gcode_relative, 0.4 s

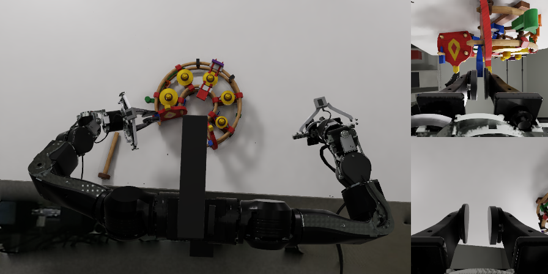R 287 -306 148, 45 11 -89, -26 97 -1, 25. L 277 148 117, 30 -88 -37, 95 31 2, 10. Camera 10 -17 1560, 15 1 -99, 7 -100 0

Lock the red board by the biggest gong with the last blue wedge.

T1 G91 G1 X0.0 Y0.0 Z0.0 A0.0 B0.0 C0.0 S25.5
T2 G91 G1 X0.4 Y-0.5 Z-4.1 A-0.5 B0.1 C-0.4 S0.0
